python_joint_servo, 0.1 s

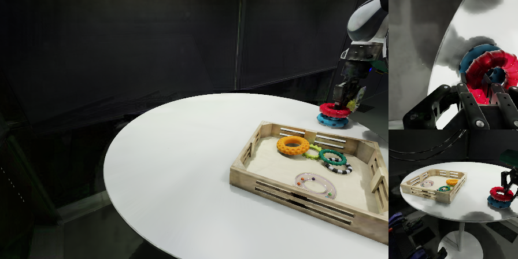R joints -16 25 -9 -109 15 130 -30, 569 -222 49, 0 17 -98, 5 98 17, 29. Camera 281 573 350, 76 -43 -48, -51 -86 -5
arm.servo_j([-0.287, 0.428, -0.150, -1.910, 0.257, 2.262, -0.517])
arm.gripper.move(0.029)

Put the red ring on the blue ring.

arm.servo_j([-0.286, 0.421, -0.151, -1.919, 0.257, 2.265, -0.515])
arm.gripper.move(0.000)
